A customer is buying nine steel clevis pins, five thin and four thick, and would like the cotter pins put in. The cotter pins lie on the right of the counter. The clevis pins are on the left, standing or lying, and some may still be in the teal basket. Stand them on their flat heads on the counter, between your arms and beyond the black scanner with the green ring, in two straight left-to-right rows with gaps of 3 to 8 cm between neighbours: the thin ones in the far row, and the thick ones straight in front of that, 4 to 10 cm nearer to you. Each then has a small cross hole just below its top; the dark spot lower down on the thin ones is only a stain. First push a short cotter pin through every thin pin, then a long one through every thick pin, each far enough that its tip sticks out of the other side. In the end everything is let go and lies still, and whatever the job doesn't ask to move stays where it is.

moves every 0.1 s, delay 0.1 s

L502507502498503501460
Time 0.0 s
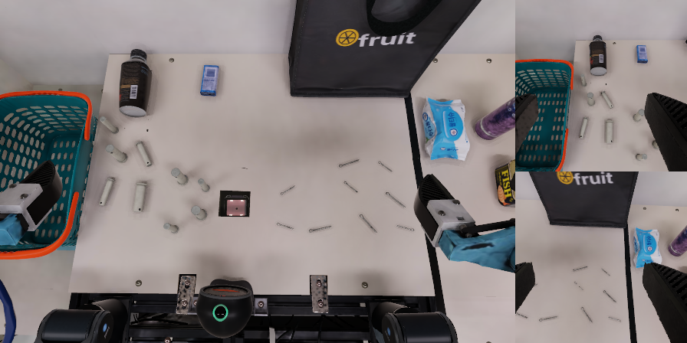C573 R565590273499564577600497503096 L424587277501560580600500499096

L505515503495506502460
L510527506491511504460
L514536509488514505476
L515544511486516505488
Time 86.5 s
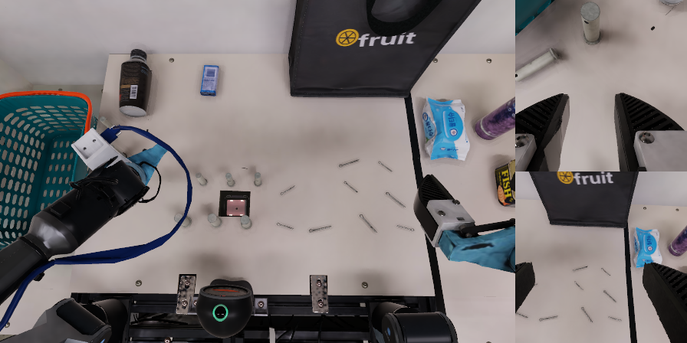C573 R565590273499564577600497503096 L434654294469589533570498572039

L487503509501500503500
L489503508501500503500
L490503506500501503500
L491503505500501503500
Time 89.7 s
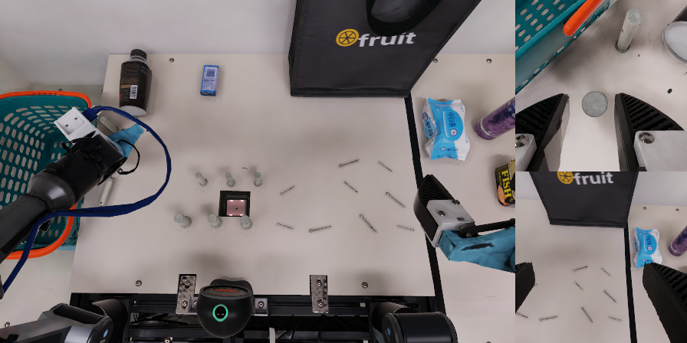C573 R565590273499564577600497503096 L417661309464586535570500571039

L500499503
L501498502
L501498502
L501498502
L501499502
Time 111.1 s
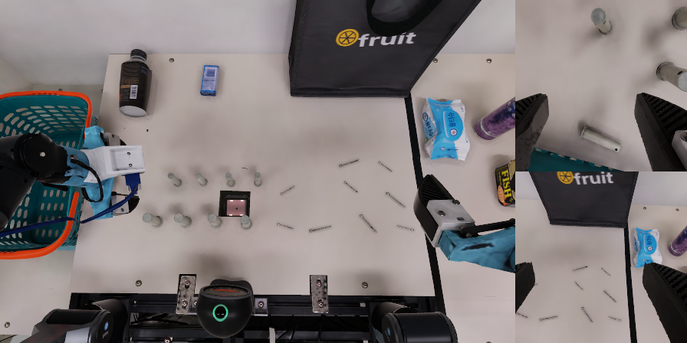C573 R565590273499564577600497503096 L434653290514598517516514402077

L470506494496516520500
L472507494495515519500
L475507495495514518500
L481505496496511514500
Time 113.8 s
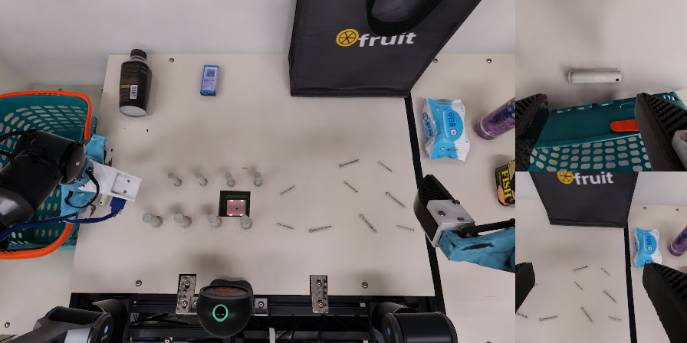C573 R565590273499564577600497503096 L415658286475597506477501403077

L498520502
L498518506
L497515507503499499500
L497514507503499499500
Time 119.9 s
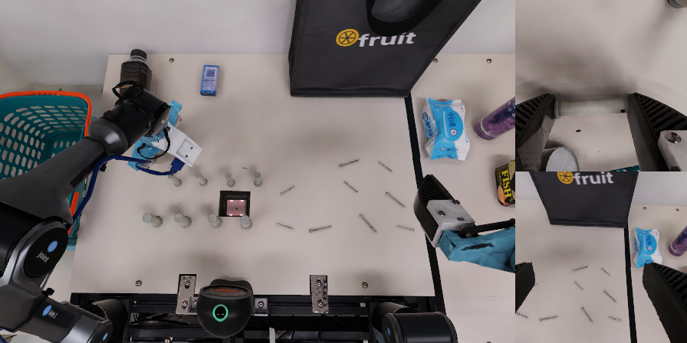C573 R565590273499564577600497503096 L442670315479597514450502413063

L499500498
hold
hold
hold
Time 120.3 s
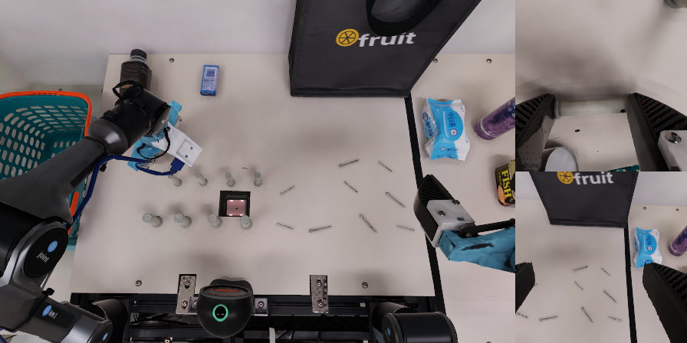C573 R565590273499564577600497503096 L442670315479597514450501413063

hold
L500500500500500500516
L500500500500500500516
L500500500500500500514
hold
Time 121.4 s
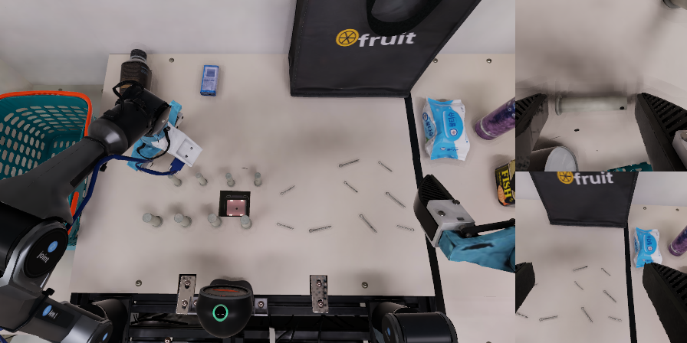C573 R565590273499564577600497503096 L442669315478597513450500413077

L503462498508493497500
L500470500513489495460
L497479502516485493460
L494487503518484491469
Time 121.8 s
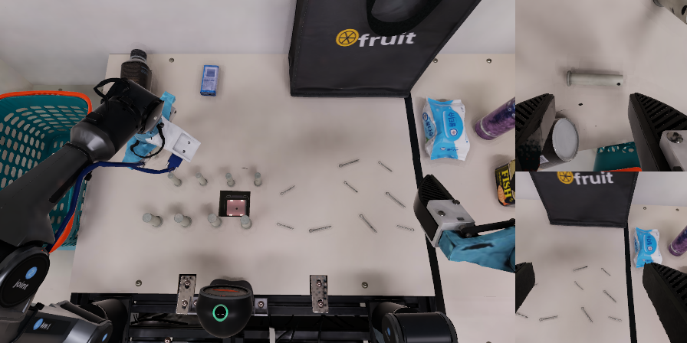C573 R565590273499564577600497503096 L442659314479596519457508410055

L495491506519484490488
L495493507519484489500
L494494508519484488500
L493494507519484486500
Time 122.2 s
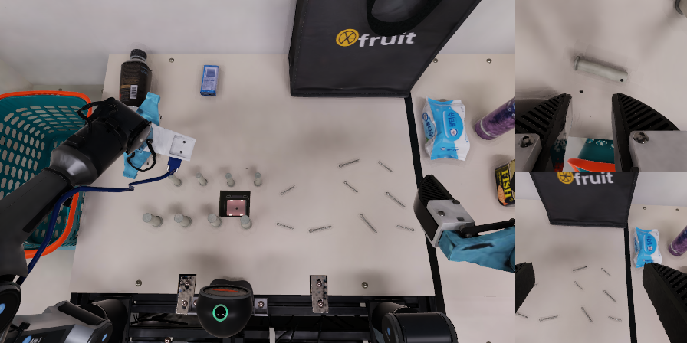C573 R565590273499564577600497503096 L441657314482593533474528408033

L493494507519485485500
L494495506519485484500
L495495506519486483500
L495494506518487482500
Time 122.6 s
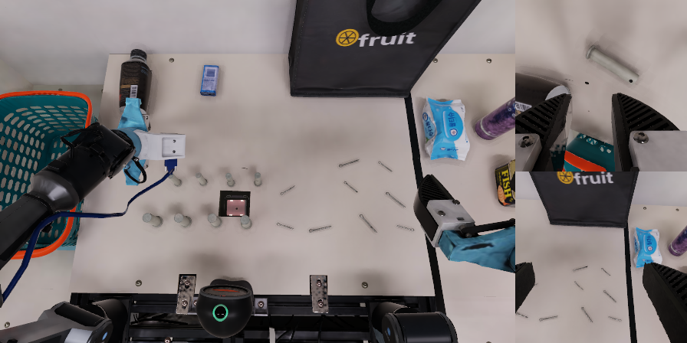C573 R565590273499564577600497503096 L438657315488587548494547412033

L496494505517487481500
L497494504516488479500
L498494503515489478500
L498494502513489477500
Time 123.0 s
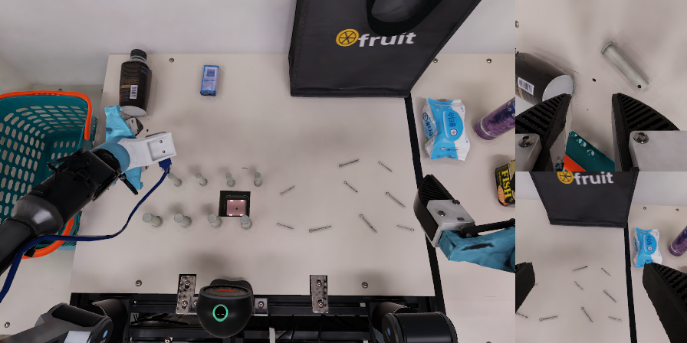C573 R565590273499564577600497503096 L436656316495580560517560422033

L499494501512490476500
L500494499510490476500
L501494498509490474500
L502495497507490473500
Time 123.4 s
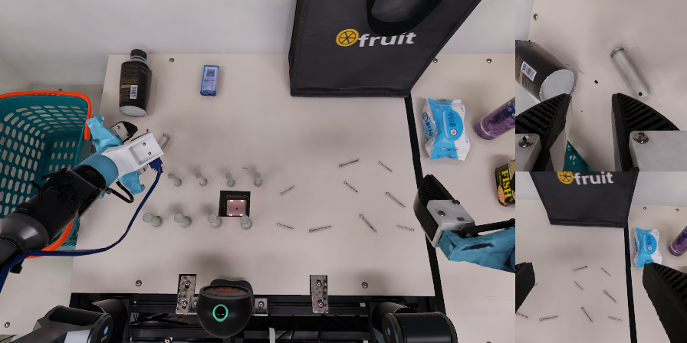C573 R565590273499564577600497503096 L434657315505573568539562431033

L502495496506491472500
L505496494503493473500
L506496493502493473500
L507497493500492472500
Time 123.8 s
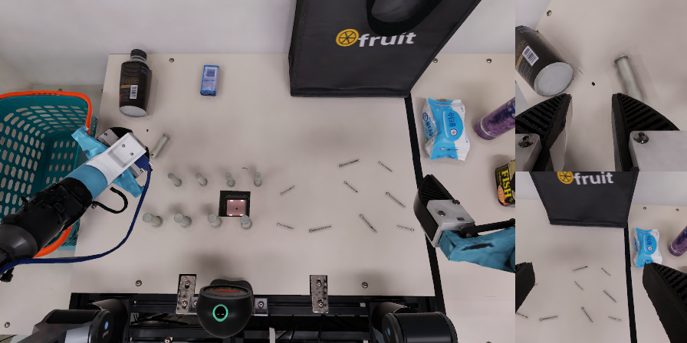C573 R565590273499564577600497503096 L433657314515567573561551440033

L507497492499493472500
L508499492498494473500
L509501491496495475500
L508502493497496481500
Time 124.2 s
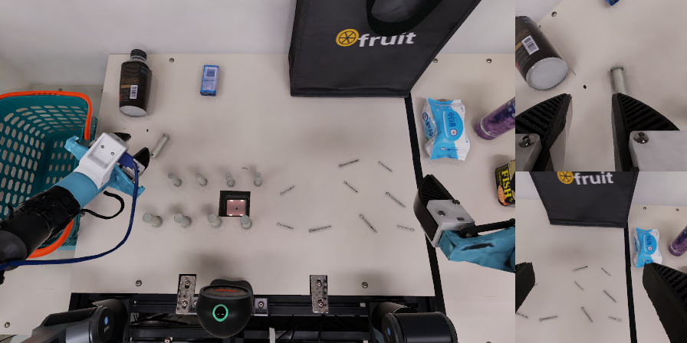C573 R565590273499564577600497503096 L434656312526562574577532445033

L508503493496497483500
L508503493496497483500
L508503492495497483500
L508503492495497483500
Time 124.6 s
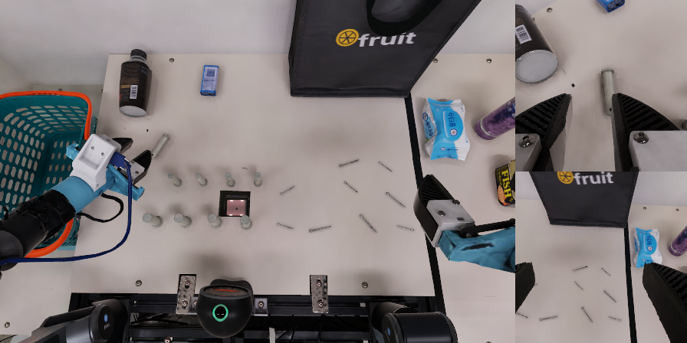C573 R565590273499564577600497503096 L435657310533560573584517448033

L507502494496498486500
L507502495497498488500
L506501496498499492500
L505500497499499494500
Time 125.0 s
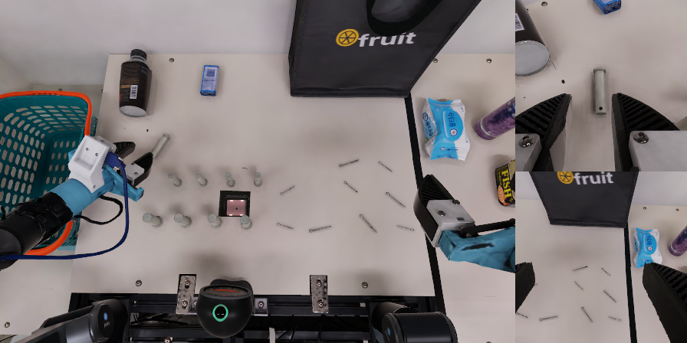C573 R565590273499564577600497503096 L436658309538559571586505450033

L504499498499500495500
L504499498500500496500
L504499498500500496500
L503499498
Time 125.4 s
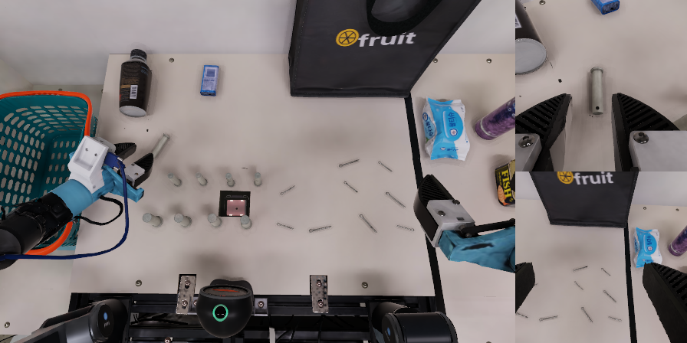C573 R565590273499564577600497503096 L437658308539558571586503450033

hold
hold
hold
hold
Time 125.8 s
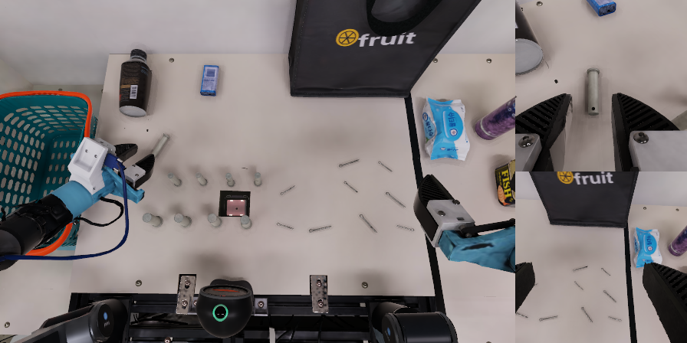C573 R565590273499564577600497503096 L438658308541558571586501449033

L501504504500498500500
L502508507
L504514510500498500500
L505517511
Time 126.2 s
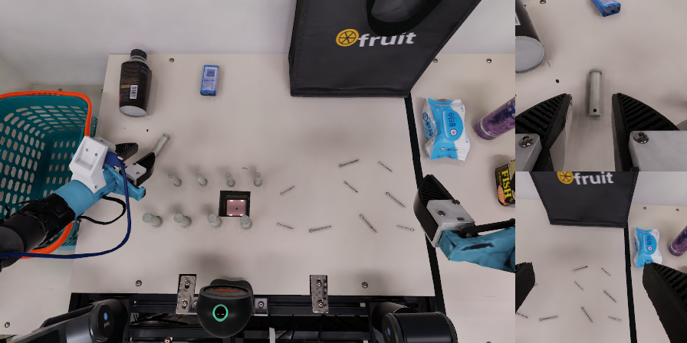C573 R565590273499564577600497503096 L438659309540557572588499452033

L505513510501499501500
L505510509
L505508509
L506507508
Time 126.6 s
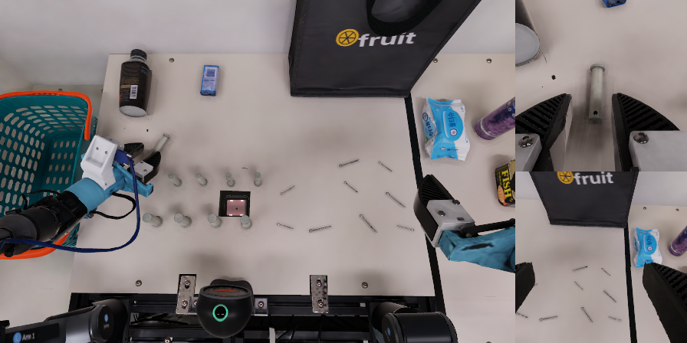C573 R565590273499564577600497503096 L438665312538558572589498454033

L505506508
L504502507
L504502507
L505502508
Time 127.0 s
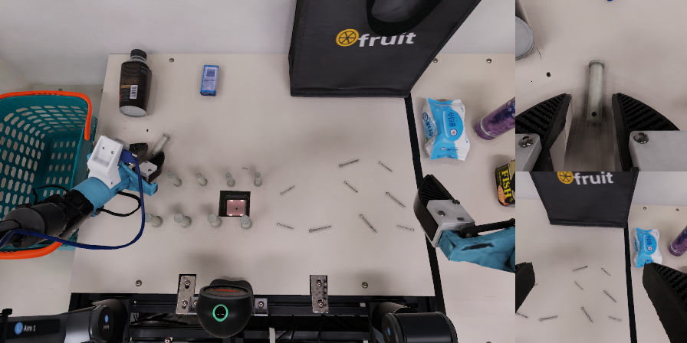C573 R565590273499564577600497503096 L439668313538558572589498455033

L505503508
L504502507
L503502504
L503502502
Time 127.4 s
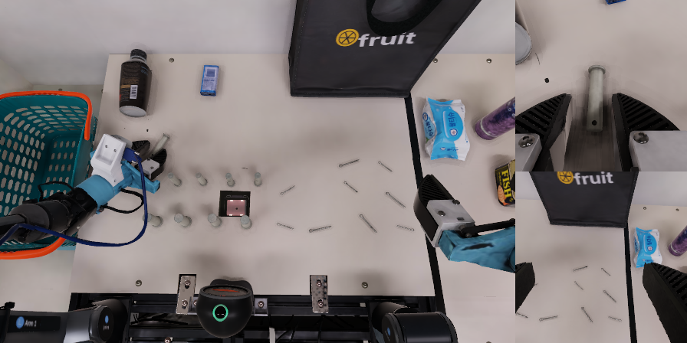C573 R565590273499564577600497503096 L440668315538557573589499454033

L502502501
L502502501
L501502500499501502467
L501502500499501502467
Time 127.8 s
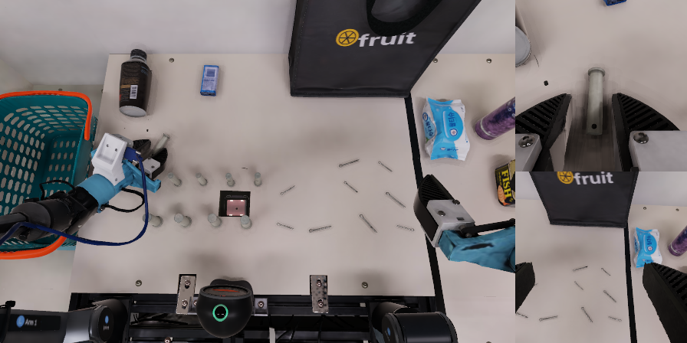C573 R565590273499564577600497503096 L441668315539556573589499454026

L500502499499501501481
L499502499499500501488
L499501499499500501488
L499502498499500501488
L499502498
L499501498
L499501498
L499502498
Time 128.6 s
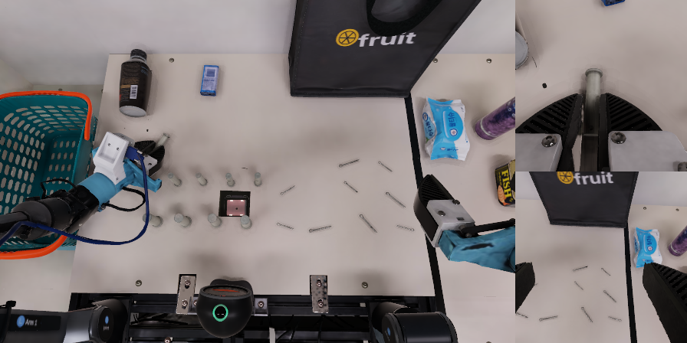C573 R565590273499564577600497503096 L441668316539557573588500453013

L499501499
hold
hold
hold
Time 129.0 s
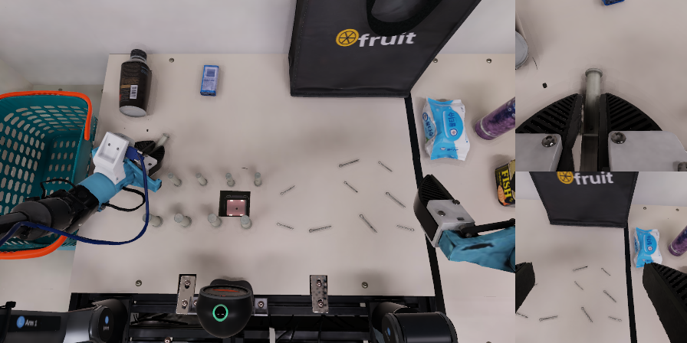C573 R565590273499564577600497503096 L441668315539557573588501453013

hold
L499488499499499499490
L499475499499497499490
L497471499497491495490
L498469502498485491490
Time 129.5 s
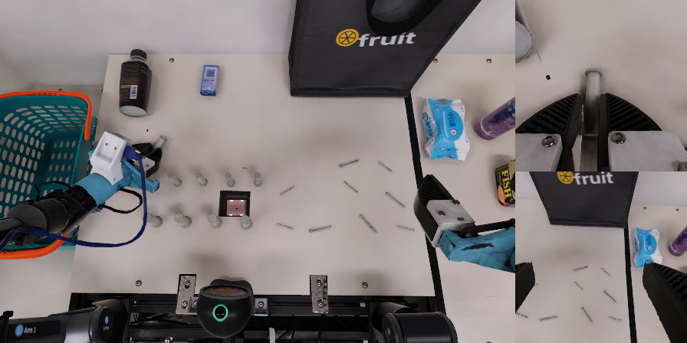C573 R565590273499564577600497503096 L439667313535562570590499456013

L499471504498481487490
L500475503498480485490
L499479503498479483490
L499481502498479483490
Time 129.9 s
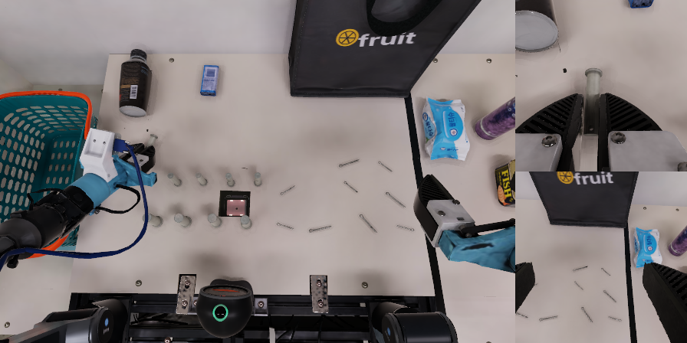C573 R565590273499564577600497503096 L437662312525565572596489476013

L499482502499479483490
L500482502499479482490
L500482503499480482490
L500482503500480482490
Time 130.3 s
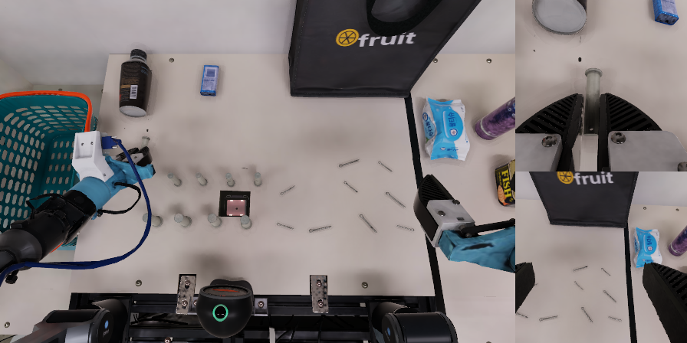C573 R565590273499564577600497503096 L434661310517567572597474502013

L501483503500480481490
L501482503501480481490
L502483503501480481490
L502483503501480481490
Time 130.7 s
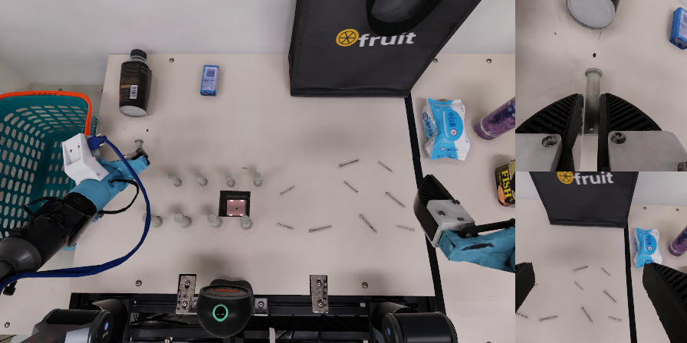C573 R565590273499564577600497503096 L432660308510569571588460527013

L502484503501481481490
L502484503501481481490
L502483504501481481490
L502482505501481481490
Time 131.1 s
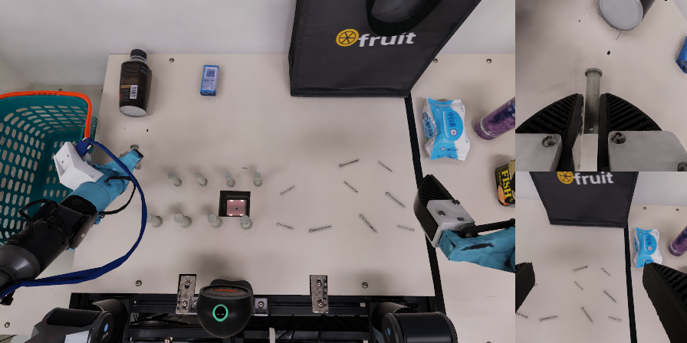C573 R565590273499564577600497503096 L431660305506573568571449549013

L503481506502481481490
L503480507503481480490
L504481507503481480490
L504481507502481480490
